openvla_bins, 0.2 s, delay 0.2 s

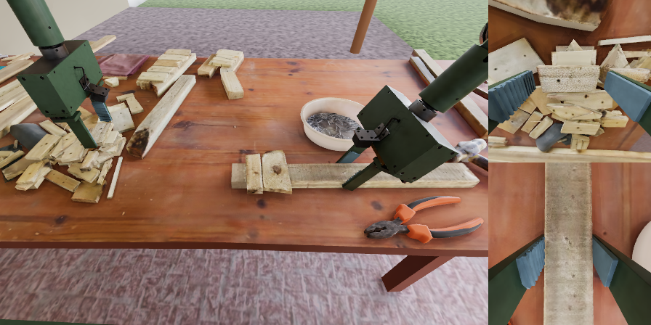R 200 21 451, -43 63 64, 0 -72 70, 48. L -312 -73 494, 0 71 71, 9 71 -70, 86. Base. Head 2 45. Camera 351, 0 -70 -71

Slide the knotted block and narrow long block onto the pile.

128 128 128 128 128 128 8 160 130 115 127 99 98 255 128 128 128 128 128
